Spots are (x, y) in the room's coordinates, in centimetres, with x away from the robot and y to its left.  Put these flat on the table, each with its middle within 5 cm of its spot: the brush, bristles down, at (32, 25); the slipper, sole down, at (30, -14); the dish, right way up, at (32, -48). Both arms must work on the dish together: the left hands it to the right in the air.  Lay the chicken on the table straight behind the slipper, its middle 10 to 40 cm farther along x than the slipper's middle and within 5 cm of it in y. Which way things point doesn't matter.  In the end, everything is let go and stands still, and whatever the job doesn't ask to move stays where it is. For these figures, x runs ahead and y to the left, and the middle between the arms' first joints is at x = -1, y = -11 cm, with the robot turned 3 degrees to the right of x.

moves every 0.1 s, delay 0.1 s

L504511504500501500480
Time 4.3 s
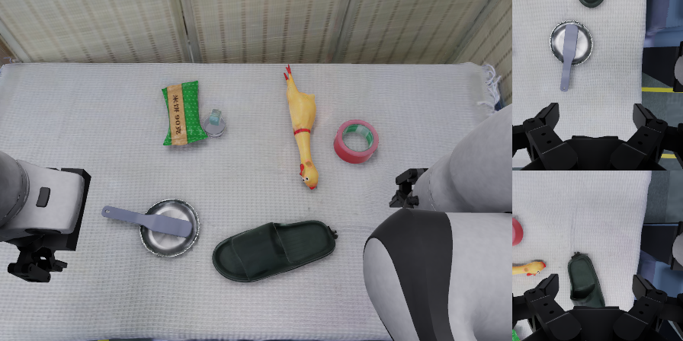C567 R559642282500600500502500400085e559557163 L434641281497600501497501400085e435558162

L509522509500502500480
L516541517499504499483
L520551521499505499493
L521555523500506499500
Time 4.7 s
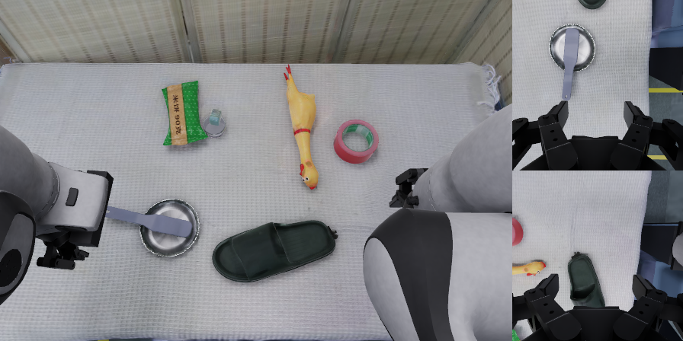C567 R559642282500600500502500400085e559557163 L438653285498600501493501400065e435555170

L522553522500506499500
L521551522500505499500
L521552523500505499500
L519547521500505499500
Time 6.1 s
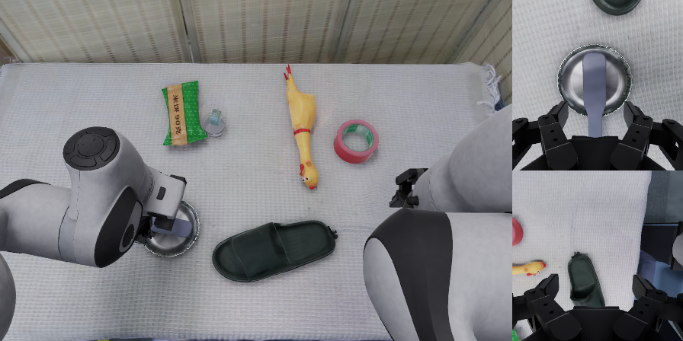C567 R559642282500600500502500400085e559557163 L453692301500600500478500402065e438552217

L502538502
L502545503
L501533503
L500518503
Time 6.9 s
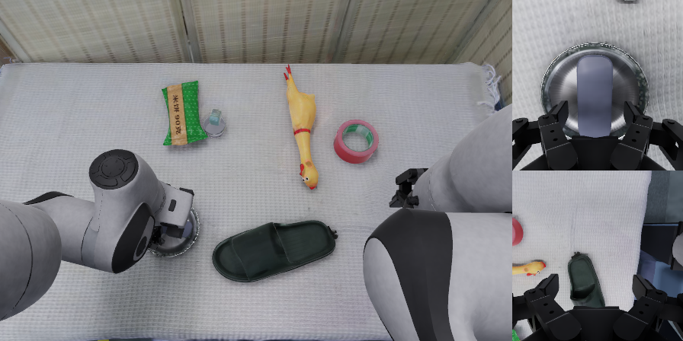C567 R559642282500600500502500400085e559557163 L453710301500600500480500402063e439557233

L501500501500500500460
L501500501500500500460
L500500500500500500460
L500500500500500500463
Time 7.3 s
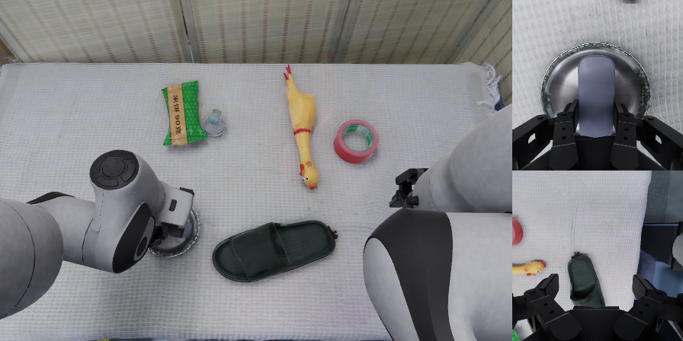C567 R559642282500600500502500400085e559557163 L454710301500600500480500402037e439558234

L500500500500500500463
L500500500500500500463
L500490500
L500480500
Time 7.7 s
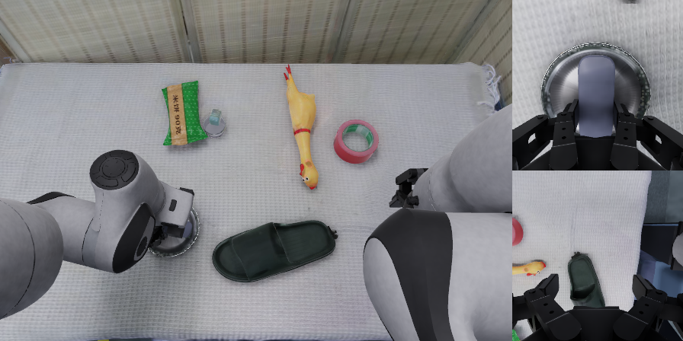C567 R559642282500600500502500400085e559557163 L454710301500600500480500402037e439557233

L500473500
L500474498
L500487498
L500497499
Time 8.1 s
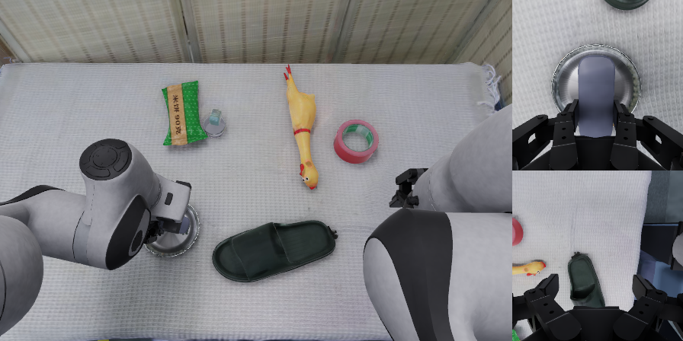C567 R559642282500600500502500400085e559557163 L454700302500600501481500402037e439554225

L500502500
hold
hold
hold
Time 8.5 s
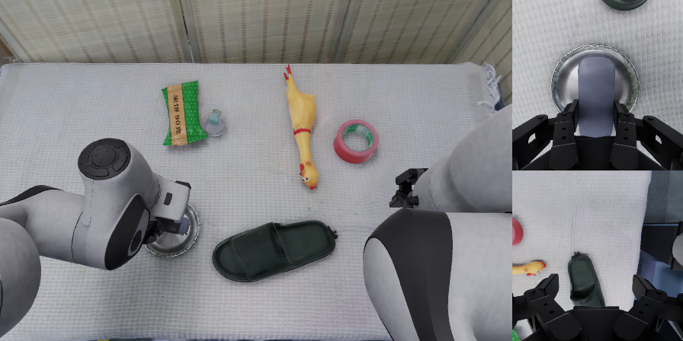C567 R559642282500600500502500400085e559557163 L453700301500600500481500402037e438554224

hold
hold
L489499495500496500490
L477498490500491500490
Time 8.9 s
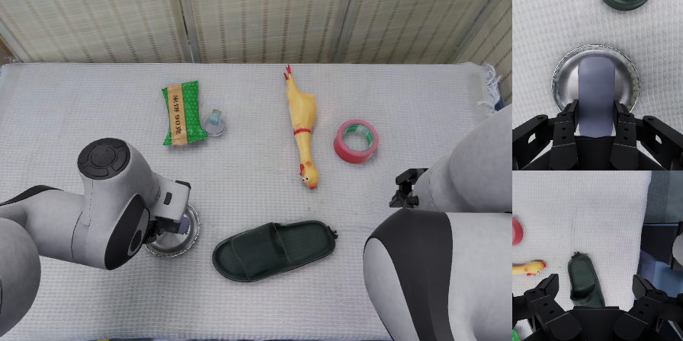C567 R559642282500600500502500400085e559557163 L453700301500600500482500402037e438553223

L458496480500485500490
L449495476500480500490
L445495473500479500490
L447495475500480500490
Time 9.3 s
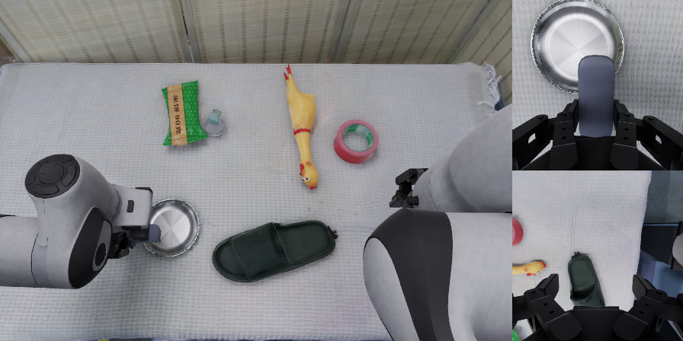C567 R559642282500600500502500400085e559557163 L436699293500600500507500400037e435551216

L450499476500478500490
L451503477500476501490
L466518484500486501490
L479531490501497501490
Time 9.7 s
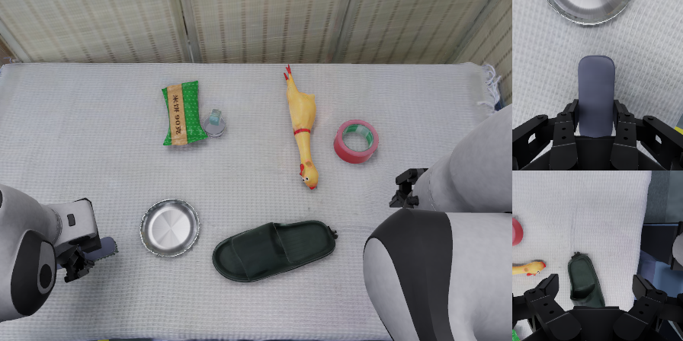C567 R559642282500600500502500400085e559557163 L415699282500600500538500408037e431550210

L495531497
L499521500
L501506503
L500504502
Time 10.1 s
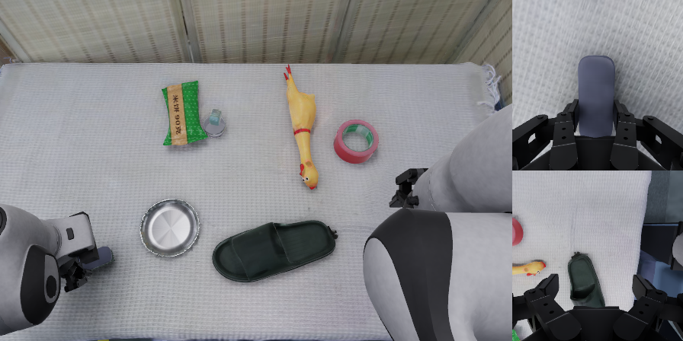C567 R559642282500600500502500400085e559557163 L412709280500600501539501408037e428553221

L500504500499500500523
L500502500500500500523
L500499501500500500523
L501500500500500500517
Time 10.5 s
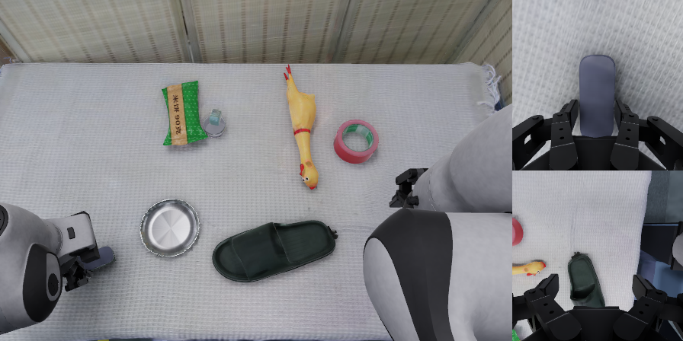C567 R559642282500600500502500400085e559557163 L411710280500600500539500408048e428553223

L501500500500500500507
hold
hold
hold
R494510505499499503460 L500487499
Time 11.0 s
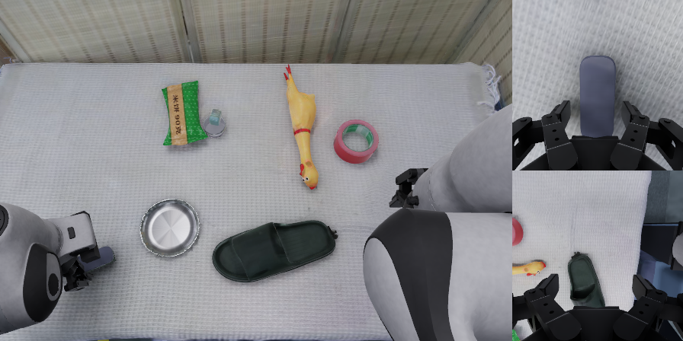C567 R559642282500600500502500400085e560556164 L412710280500600500539501408060e428553221

R487521510498498507460 L500474500
R477539519497495512460 L499458499
R473548524496494514468 L499454498
R470551526496494516476 L499467498
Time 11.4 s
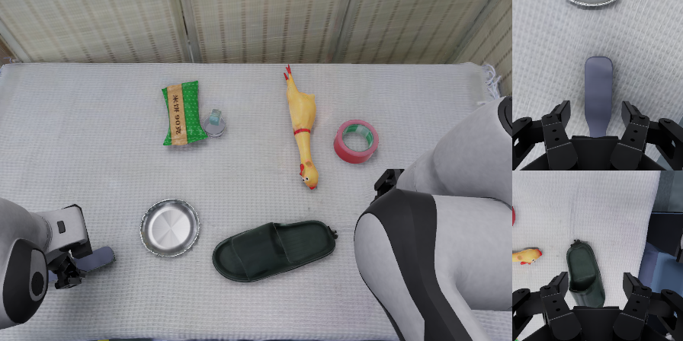C567 R552653286488599496507497400059e561553175 L412698281500600501539501408060e430550208

R470548526496494516486 L499480499
R470545526496495516495 L499496499
R470546526496495515500
R473543525497495514500
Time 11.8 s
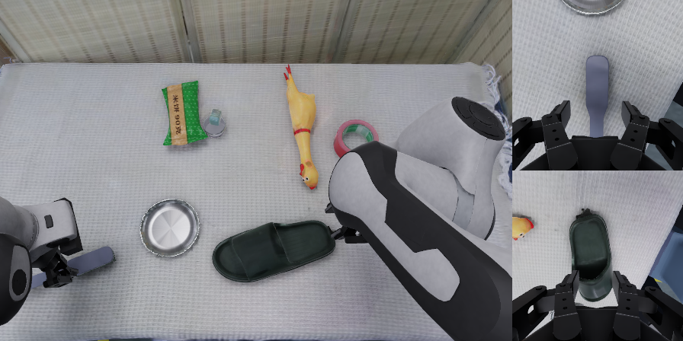C567 R539674295467594487516492402040e561550203 L412691280500600501539500408060e432549197

R477538522497495513500
R484522515498497509500
R490513509499498505500
R495503503
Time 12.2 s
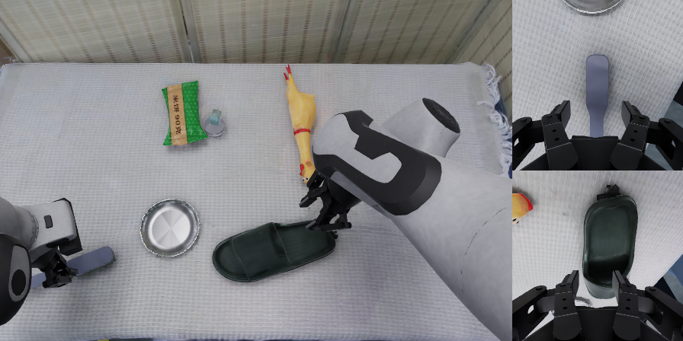C567 R531688302455587481523490403040e557554225 L412691280500600500539501408060e432549197

R497500500
hold
hold
R491510502
R482520503
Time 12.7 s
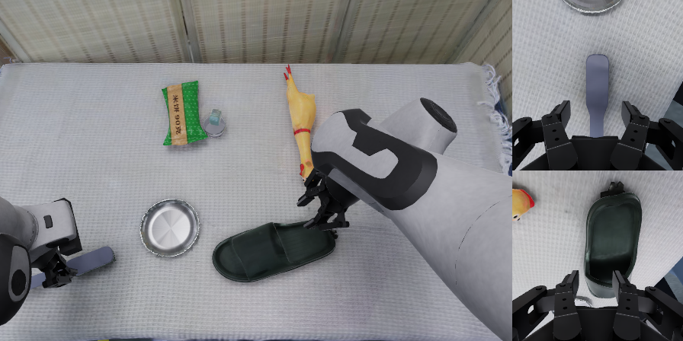C567 R530689303454587481523491403040e556555227 L412691280500600500539501408060e432549197

R469537501
R462546498
R471536497
R483522500
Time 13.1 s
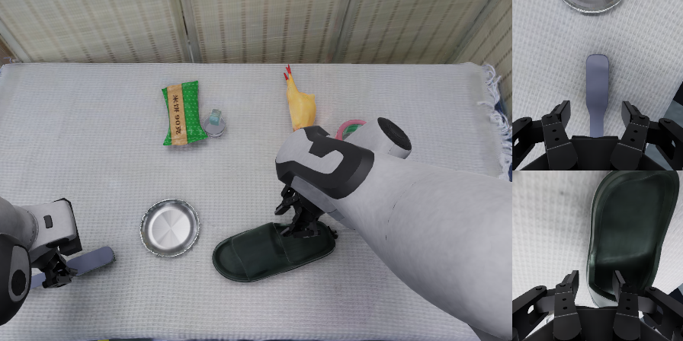C567 R518704301454587480524490403040e550559236 L412691280500600500539501408060e432549197

R494506502
R496503500
R497504499500501501460
R498502500500501501460
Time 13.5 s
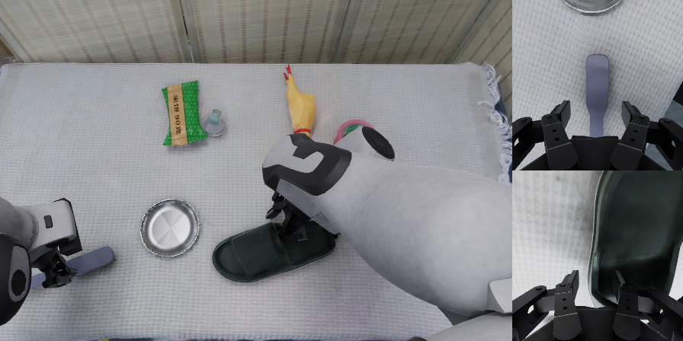C567 R514708301454586480523491403039e548562239 L412691280500600500539501408060e432549197

R500501500500500500463
R500500500500500500472
R500500500500500500481
R500500500500500500489
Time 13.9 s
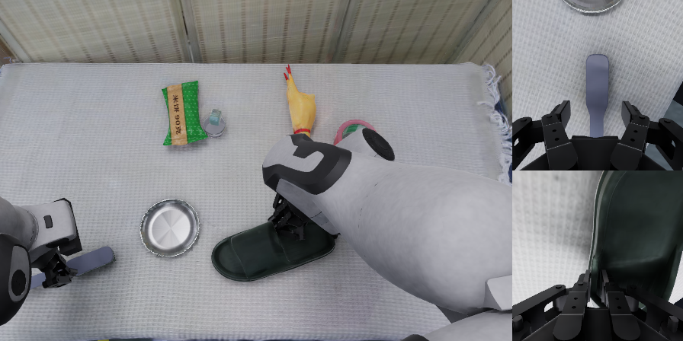C567 R514708301453586481523491403009e548562240 L412691280500600500539501408060e432549197

R500500500500500500493
R500500500500500500493
R500500500500500500493
R500493500
R500485500
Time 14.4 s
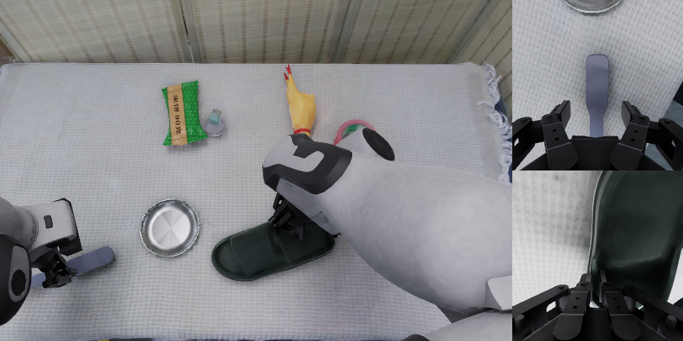C567 R514708301453586481523491403007e548562239 L412691280500600500539501408060e432549197

R500479500
R501479499
R501490498
R501497498
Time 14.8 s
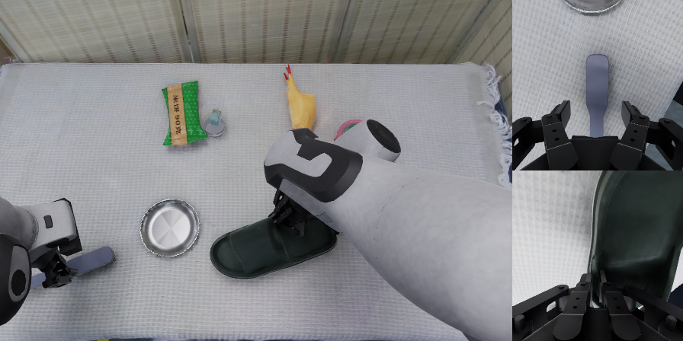C567 R514701301453586481523491403007e550559235 L412691280500600500539501408060e432549197

hold
hold
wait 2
R489499493500496500493
R477499484500492500493
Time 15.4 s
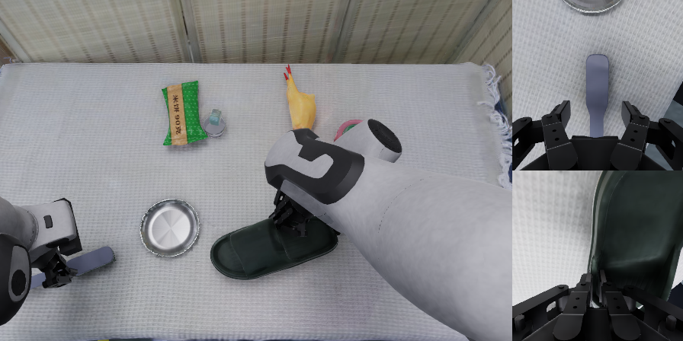C567 R514701300453586480524491403007e549559234 L412691280500600500539501408060e432549197

R460502472500487500493
R453505465501484499493
R470514477500490499493
R491520494
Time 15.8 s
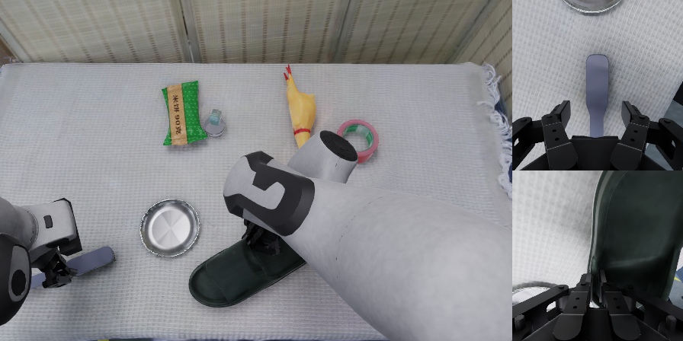C567 R498702288458586472542491410007e546559232 L412691280500600500539501408060e432549197

R507517504
R503509503
R496500500501500501526
R497499500501500500526
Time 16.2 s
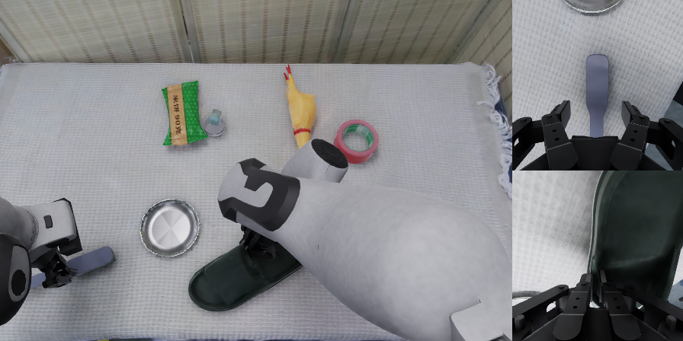C567 R498708288458586471542490410008e544561236 L412691280500600500539501408060e432549197

R500500499500500500524
R500500499500500500516
R500500499500500500508
hold
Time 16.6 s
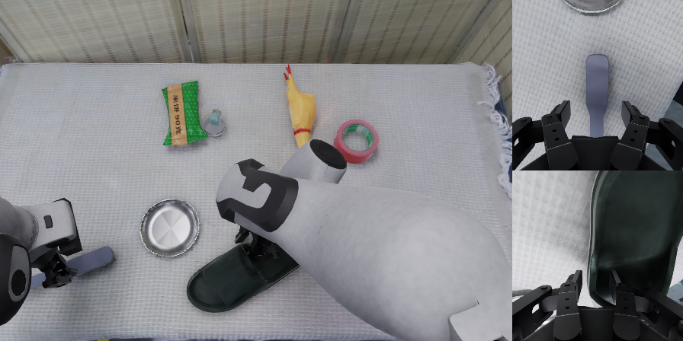C567 R498707288458586472542491410033e544561236 L412691280500600500539501408060e432549197

hold
R508489503 L506502506498495498461
R516479507 L511504512496490496461
R531460512 L520508524493483493465
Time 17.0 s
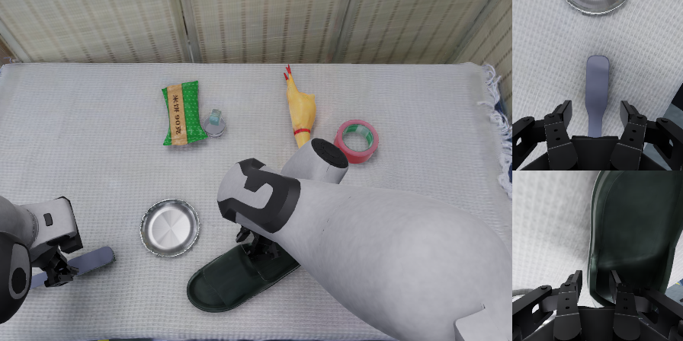C567 R500705289458587472542491410033e545560234 L413691281501600499544499410052e432550200

R539452514 L525511530491477491474
R537457515506494501495 L528512532491477490484
R530467515512488501495 L527511531491477491494
R523479513517483501500 L526510530491476491500
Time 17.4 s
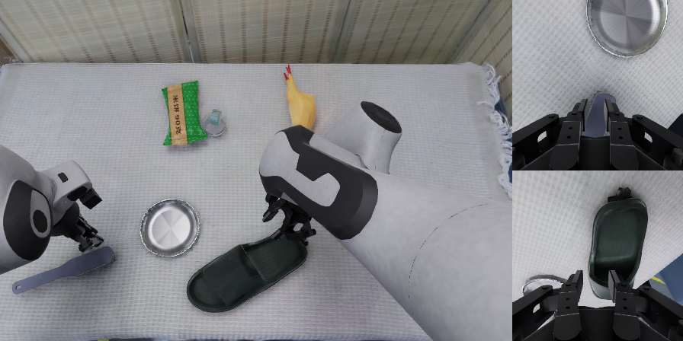C567 R514687297458588476548498412030e553554223 L422695293516598490570482431021e431552217

R524481513520480501500 L526510531491477491500
R525480515522480501500 L524510529493479492500
R525481514521480501500 L521509525494482493500
R524481514521480502500 L514505516496488495500
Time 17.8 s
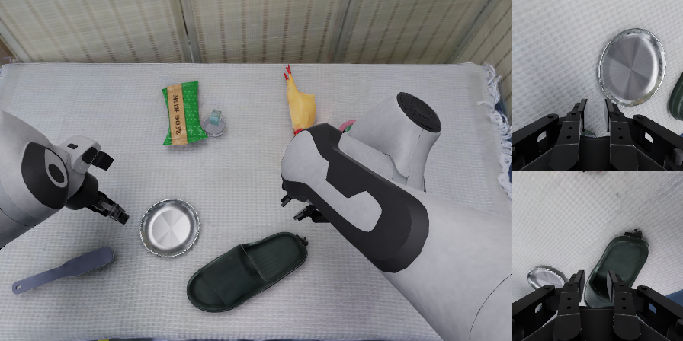C567 R524678304461592491571524434028e557551213 L432699305532594487585466460021e430556231

R525481515521480502500 L509503510497493497500
R522482514519483502500 L504502504499496498500
R518485511516485502500 L502502502
R512491508511489502500 L500502501
